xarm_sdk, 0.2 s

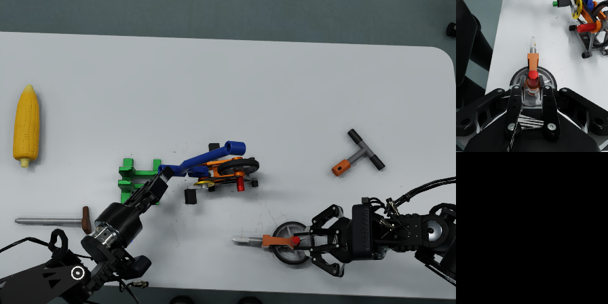R 282 -170 58, 3 77 -64, 100 -5 -1, 23. L 406 101 97, 78 -51 -36, -3 54 -84, 23. Camera 158 -27 1044, 30 0 -95, 1 -100 0
right.set_servo_cartesian([281.7, -169.6, 58.4, -179.5, -50.0, 86.8])
right.set_gripper_position(226)
left.set_servo_cartesian([405.7, 101.2, 97.5, -113.2, 24.1, -133.4])
left.set_gripper_position(223)

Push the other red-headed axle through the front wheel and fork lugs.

right.set_servo_cartesian([282.9, -170.9, 60.5, -179.7, -50.0, 86.9])
right.set_gripper_position(218)
left.set_servo_cartesian([405.7, 101.3, 97.4, -113.2, 24.1, -133.4])
left.set_gripper_position(74)
